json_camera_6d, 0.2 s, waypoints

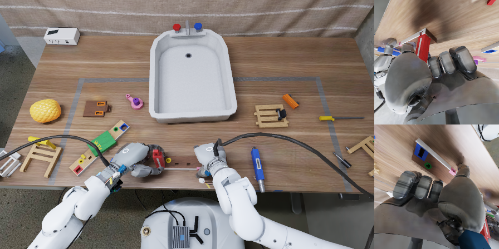R 47 144 861, 2 46 89, -1 89 -46, 62, tips -57 -127 235, -53 -200 236, -20 -142 134, 1 -143 131, 21 -149 123. L -88 130 832, 53 36 77, 1 -91 42, 34, tips -67 144 220, -66 187 220, -32 149 122, -11 151 120, 9 156 112. Camera 845, -1 -46 -89
{"right": {"position": [0.047, 0.144, 0.861], "rotation": [1.000, -0.001, -0.024, -0.010, 0.890, -0.456], "gripper": 0.062, "thumb": [-0.057, -0.127, 0.235], "index": [-0.053, -0.200, 0.236], "middle": [-0.020, -0.142, 0.134], "ring": [0.001, -0.143, 0.131], "little": [0.021, -0.149, 0.123]}, "left": {"position": [-0.088, 0.130, 0.832], "rotation": [-0.849, 0.216, 0.483, 0.009, -0.907, 0.422], "gripper": 0.034, "thumb": [-0.067, 0.144, 0.220], "index": [-0.066, 0.187, 0.220], "middle": [-0.032, 0.149, 0.122], "ring": [-0.011, 0.151, 0.120], "little": [0.009, 0.156, 0.112]}}

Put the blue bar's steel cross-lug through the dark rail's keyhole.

{"right": {"position": [0.047, 0.131, 0.845], "rotation": [1.000, 0.002, -0.022, -0.011, 0.896, -0.443], "gripper": 0.064, "thumb": [-0.057, -0.128, 0.235], "index": [-0.053, -0.199, 0.236], "middle": [-0.020, -0.142, 0.134], "ring": [0.001, -0.143, 0.131], "little": [0.021, -0.149, 0.123]}, "left": {"position": [-0.106, 0.128, 0.827], "rotation": [-0.851, 0.216, 0.479, 0.008, -0.906, 0.423], "gripper": 0.036, "thumb": [-0.066, 0.145, 0.219], "index": [-0.066, 0.186, 0.220], "middle": [-0.032, 0.149, 0.122], "ring": [-0.011, 0.151, 0.120], "little": [0.009, 0.156, 0.112]}}
